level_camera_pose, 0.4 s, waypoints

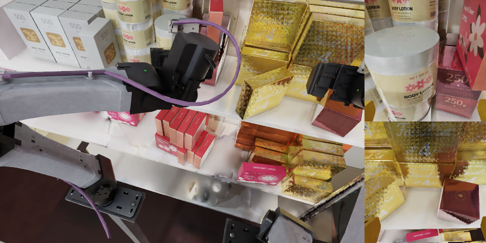R 333 295 334, 26 53 81, 95 -1 -30, 93. L 2 311 467, 1 17 99, 100 2 -1, 92. Camera 498, 0 78 62, 100 0 0
R583574333526553581595499470093 L500578367501517599600502499092

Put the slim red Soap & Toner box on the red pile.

L514574363506516599600501494093
